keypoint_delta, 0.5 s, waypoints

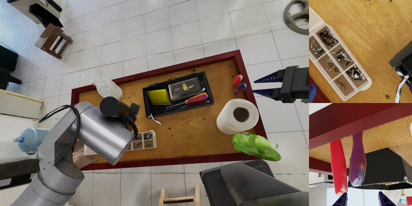R 211 591 204, -70 67 24, -37 -5 -93, 36. L -255 507 66, -29 94 17, 49 -1 87, 102. Camera 703, -28 92 27, 96 29 0

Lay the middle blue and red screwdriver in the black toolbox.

R510508496501497503499495513 L500500500501500505497500497
